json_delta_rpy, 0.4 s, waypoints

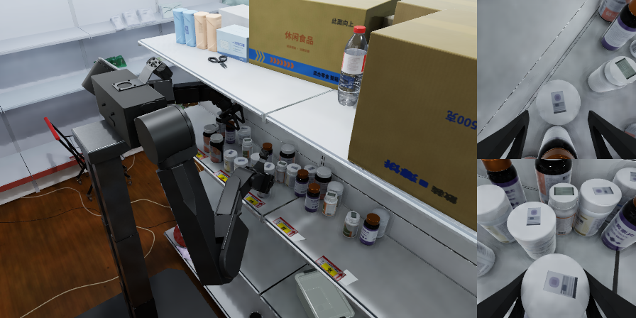R 391 -140 63, 75 27 -60, 34 -94 0, 54. L 530 204 101, 35 -52 -78, -82 -57 1, 65. Camera -298 -921 870, 49 67 -56, 81 -59 0

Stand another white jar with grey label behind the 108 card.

{"right": {"position": {"x": 0.0, "y": 0.0, "z": 30.0}, "rotation": {"roll": -0.1, "pitch": 0.3, "yaw": -0.8}, "grip": 0.78}, "left": {"position": {"x": 11.0, "y": -15.4, "z": -18.0}, "rotation": {"roll": -0.3, "pitch": 0.3, "yaw": 0.3}, "grip": 0.66}}
